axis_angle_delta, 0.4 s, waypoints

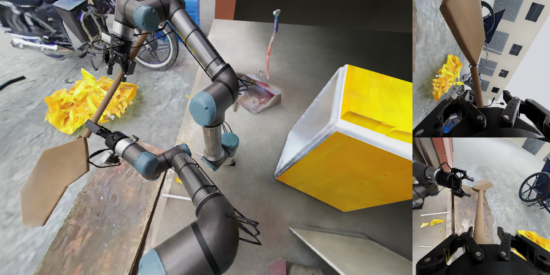R 563 -283 774, 33 49 -81, 94 -24 23, 68. L 575 -52 707, 90 -43 -1, 13 24 96, 87. Camera 63 264 1239, 8 -53 -85, -99 -16 0

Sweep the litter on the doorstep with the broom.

right position: 0.1 0.7 -1.6; rotation: 0.83 0.39 -0.41 8.9; gripper: 2.8
left position: 0.2 -1.4 -0.1; rotation: 0.38 -0.90 -0.23 3.3
